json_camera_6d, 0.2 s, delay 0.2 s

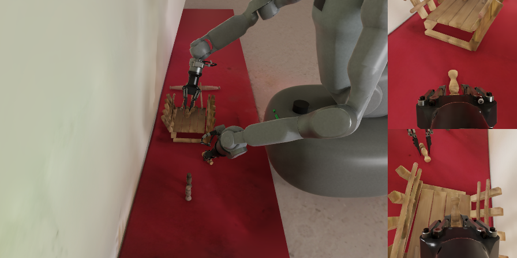R -32 -91 1517, -21 97 14, -97 -18 -19, 20. L 62 131 1379, -28 32 90, 90 -25 37, 32. Camera 920, 0 -81 -58
{"right": {"position": [-0.032, -0.091, 1.517], "rotation": [0.154, 0.176, -0.972, -0.966, -0.179, -0.186], "gripper": 0.020}, "left": {"position": [0.062, 0.131, 1.379], "rotation": [-0.346, -0.912, 0.219, 0.895, -0.251, 0.368], "gripper": 0.032}}

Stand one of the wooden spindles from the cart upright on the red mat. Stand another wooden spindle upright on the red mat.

{"right": {"position": [-0.029, -0.098, 1.498], "rotation": [0.317, 0.228, -0.921, -0.910, -0.199, -0.363], "gripper": 0.000}, "left": {"position": [0.063, 0.131, 1.379], "rotation": [-0.352, -0.910, 0.219, 0.894, -0.258, 0.365], "gripper": 0.000}}
